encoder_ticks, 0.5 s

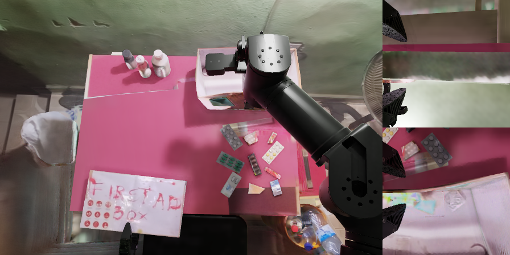R joints -94 -10 106 -50 -16 39 82, 580 -139 92, -11 -7 -99, 99 -2 -10, 44. L joints 61 21 -20 -116 100 -26 -46, 195 203 19, 100 -3 0, 0 0 100, 75. Camera 302 16 873, 22 2 -98, 4 -100 -1
981,1929,3250,1481,1866,2488,2979,44,2747,2287,1821,729,3187,1754,1522,75

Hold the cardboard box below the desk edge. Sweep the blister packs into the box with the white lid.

983,1927,3249,1479,1866,2488,2976,44,2748,2288,1820,725,3186,1754,1524,74
